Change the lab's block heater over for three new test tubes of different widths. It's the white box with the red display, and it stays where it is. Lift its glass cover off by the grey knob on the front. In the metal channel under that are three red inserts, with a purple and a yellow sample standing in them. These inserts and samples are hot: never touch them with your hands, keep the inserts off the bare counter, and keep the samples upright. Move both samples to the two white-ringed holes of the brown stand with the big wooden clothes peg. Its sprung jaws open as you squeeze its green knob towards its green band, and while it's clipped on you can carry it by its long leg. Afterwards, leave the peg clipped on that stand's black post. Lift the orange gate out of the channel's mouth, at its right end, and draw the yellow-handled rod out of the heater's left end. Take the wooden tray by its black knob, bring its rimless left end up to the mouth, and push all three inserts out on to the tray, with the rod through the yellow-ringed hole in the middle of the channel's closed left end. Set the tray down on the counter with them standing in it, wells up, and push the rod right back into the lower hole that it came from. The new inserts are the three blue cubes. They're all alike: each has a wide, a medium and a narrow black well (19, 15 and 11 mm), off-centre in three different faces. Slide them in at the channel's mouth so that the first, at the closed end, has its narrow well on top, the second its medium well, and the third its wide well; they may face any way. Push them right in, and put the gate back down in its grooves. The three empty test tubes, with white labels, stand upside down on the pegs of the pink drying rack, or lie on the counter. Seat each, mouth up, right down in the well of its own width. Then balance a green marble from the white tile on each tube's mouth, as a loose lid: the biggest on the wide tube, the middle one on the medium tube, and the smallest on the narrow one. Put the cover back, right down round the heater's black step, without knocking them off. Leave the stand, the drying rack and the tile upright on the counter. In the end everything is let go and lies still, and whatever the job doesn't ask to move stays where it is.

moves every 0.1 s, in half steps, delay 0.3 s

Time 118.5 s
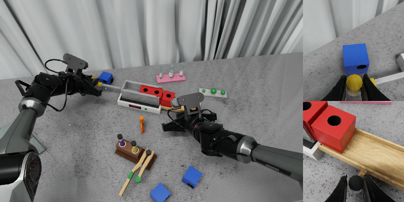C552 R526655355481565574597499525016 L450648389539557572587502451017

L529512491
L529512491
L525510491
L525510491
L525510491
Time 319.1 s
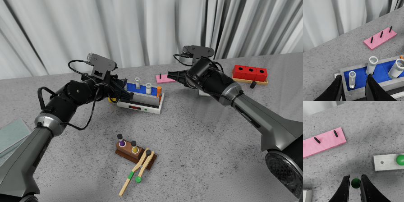C552 R535640379509577563599503483010 L476630372540551577589500454030

R431456490516478498500 L449508458488482501500
R419454488518476498500 L438512448486478500500
R434466492514480500500 L450510462488482501500
R428474495514480500500 L450514462490480501500
R419482500514478500500 L447516457488478501500
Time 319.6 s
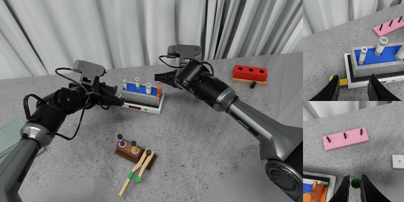C552 R523633375501573568600502496010 L467631364531557576593497464033

R407484501516476498500 L440520448488474501500
R423488503514478500500 L452518462490480501500
R421488504516478500500 L450518462492478503500
R412486507518478502500 L445522457490478503500
R400484508520476502500 L438524450490474503500
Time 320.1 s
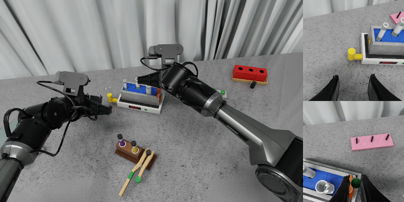C552 R507629372492569572599501510010 L456632353519563576598494481033

R419484504518480502500 L452522464492480503500
R417484502518478502500 L450524464492478503500
R411480503518476504500 L445526459491476505500
R401476506520474504500 L440530450491472505500
R421478503518480504500 L452526464491478505500
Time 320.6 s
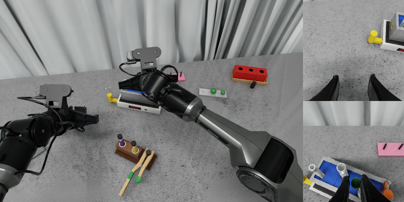C552 R493630373483565575598500521010 L446633343507566575600494496033

R448478500514486504500 L448528461493478505500
R472476499509490505500 L443530455493476507500
R482472502509492505500 L438532448491472507500
R484472502509494505500 L434534444493468507500
R486472502509494507500 L433534441493468507500
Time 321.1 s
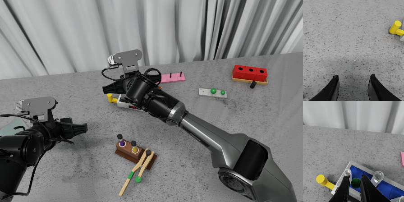C552 R482631373477561576595498530010 L438635334495568573599494512033

R486474500509494507500 L436534444493470507500
R488478501507496505500 L436534444493470509500
R492482499506498503500 L435534442495468511500
R496486498 L438534444495470511500
R498488498 L442532451495472511500
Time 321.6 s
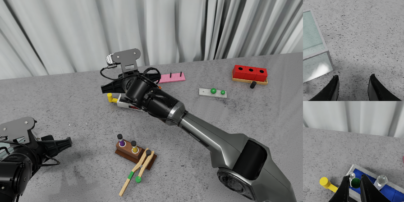C552 R480630374475559576595499532010 L426637320478568570594495534033

R500490500 L450530460495478511500
R500492500 L456530466493480511500
L461528471493484511500
L464526478491488511500
L468526482489490511500
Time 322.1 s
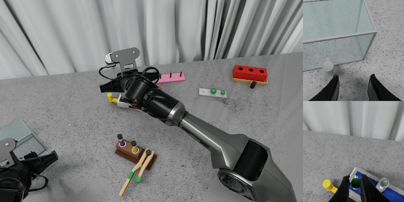C552 R480628373474558577594499533010 L417639308462564567584495553033

L475524491487494510500
R500508500 L478522495487496508500
R502514500 L482522500487500508500
R500520500 L484522500487502510500
R500524500 L488524503485502510500
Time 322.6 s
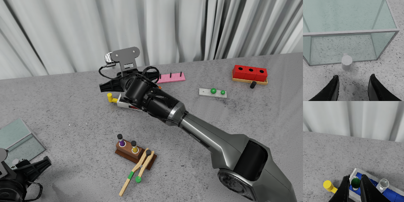C552 R480627374473557578594499533010 L414640305457563565580494559033

R500520500 L489522505485502508500
R500512500 L491520505487502506500
R500506498 L494514501491502505500
R500504498 L496508502
R500504498 L496502500
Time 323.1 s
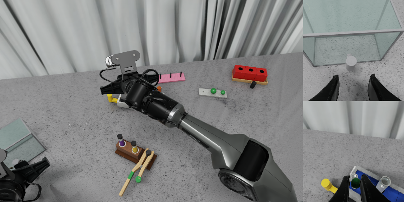C552 R480631374474557578595499532010 L412641304455563563580497560033

R500506498
R500504500
hold
hold
hold
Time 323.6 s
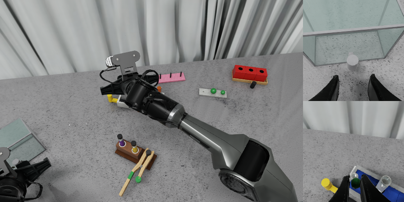C552 R480631373474557578595499533010 L412642305455565561581501559033

R497502508
R494502515
R494504517
R496514518
R500524518
R502524516494502499500
R503526512
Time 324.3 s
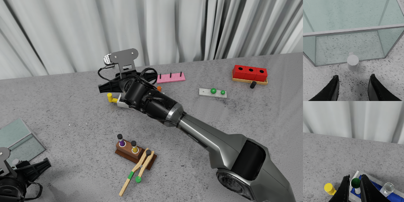C552 R478629375472555578594499534010 L411642304455565561581501559033

R503526508
R503522506
R502520504
R503516504
R503512504
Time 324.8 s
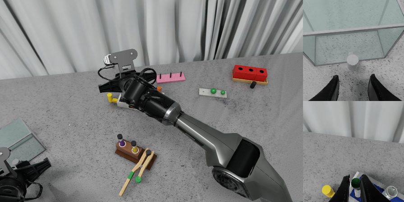C552 R478632376473557578594499534010 L412643304455565561581501559033

R503512506
R503510506
R502508504
R502508502
R500506500
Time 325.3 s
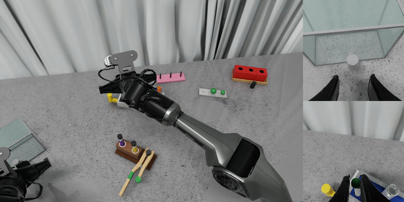C552 R478633377473557578594499533010 L412643304455565561581501559033

R498504500
R498504500
hold
hold
hold
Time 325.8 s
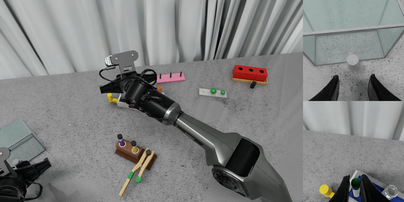C552 R478634377473557577594500533010 L412643304455565561581501559033

hold
R500498500500500500514
R500498500500500500514
R502498500500500498508
hold
hold
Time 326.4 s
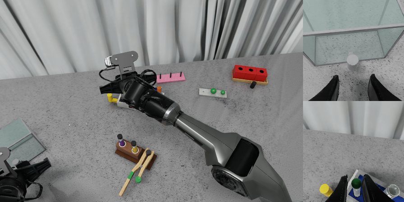C552 R478634377473558577594500533019 L412643304455565561581501559033

hold
hold
hold
hold
hold
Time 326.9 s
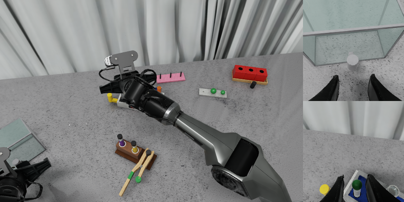C552 R478634377473558577594500533023 L412643304455565561581501559033

R503482490
R506464481
R510448471
R508432465
R533446476500494502505
R558468487498490500505
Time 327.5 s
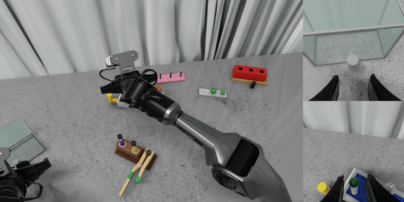C552 R479633376475559577595498532023 L412643304455565561581501559033

R555488499496492500500
R562502507496490500500
R566510506494488497500
R574512505494486497500
R576514507494486497500
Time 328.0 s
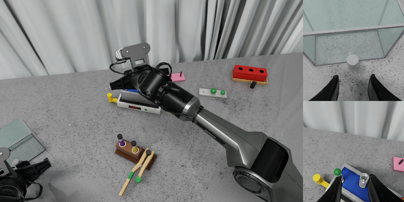C552 R488625373473561575594498535027 L412643304455565561581501559033

R574520507494486499500
R572524507494486499500
R570530506494486501500
R570532506492486501500
R568534506492488501500
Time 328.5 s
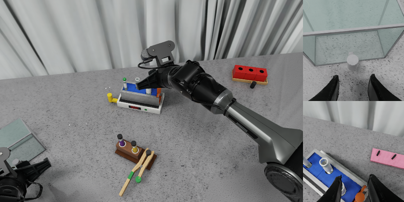C552 R508629375470566569590496543027 L412643304455565561581501559033

R540524505496492503500
R540526505496492503500
R548530506494490503500
R561536509492490503500
R541528507493494505500
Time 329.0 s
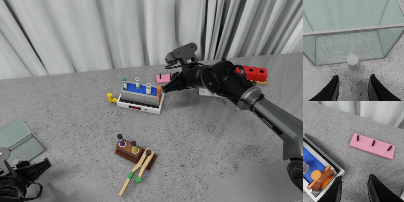C552 R522633376468570563586494550027 L412643305455565561581501559033

R542532505493494505500
R548536502491494505500
R562544504487492505500
R542536501489496507500
R540536499487494506500
